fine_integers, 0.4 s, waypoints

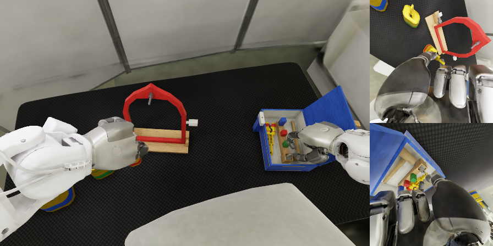R 362 -352 87, 2 13 -99, -99 14 0, 14, tips -41 -84 196, -37 -102 195, -20 -77 99, -1 -80 93, 17 -86 82. L 418 130 265, 56 0 -83, 11 -99 7, 15, tips -42 85 194, -42 109 194, -21 76 101, -1 78 95, 16 83 83. Camera 176 45 780, 46 -11 -88, -23 -97 0
36226,-35216,8736,-19888,22930,1329,1375,-4084,-8441,19615,-3668,-10216,19471,-1993,-7672,9923,-66,-7995,9275,1689,-8645,8166,41752,13048,26548,29607,1946,9124,1509,-4239,8480,19355,-4177,10888,19445,-2120,7553,10100,-78,7754,9484,1643,8334,8328

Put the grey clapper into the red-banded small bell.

36067,-35187,5531,-19878,22932,1369,1700,-4066,-8481,19595,-3656,-10182,19453,-1992,-7672,9923,-66,-7995,9276,1689,-8645,8166,41751,13010,26565,29602,1980,9129,0,-4245,8468,19362,-4165,10857,19430,-2121,7554,10099,-80,7756,9483,1643,8334,8327
